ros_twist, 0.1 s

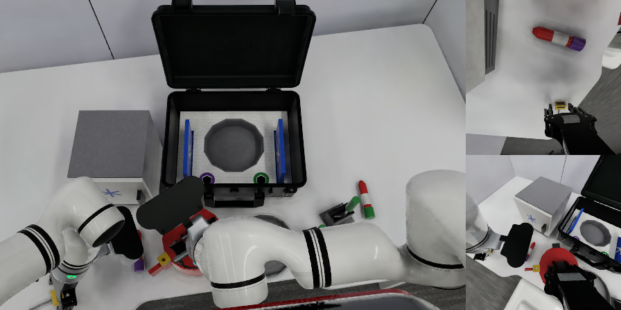R 293 79 102, 36 20 -91, 48 -88 0, 28. L 229 341 25, -15 46 -87, -95 -32 0, 49. Camera 107 26 827, 42 -5 -91, -11 -99 0

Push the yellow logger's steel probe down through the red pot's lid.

right_twist: {linear: {x: 0.000, y: 0.000, z: 0.000}, angular: {x: 0.00, y: 0.00, z: 0.00}}
right_gripper: {position: 0.000}
left_twist: {linear: {x: -0.004, y: 0.005, z: -0.011}, angular: {x: 0.00, y: 0.00, z: 0.00}}
left_gripper: {position: 0.009}
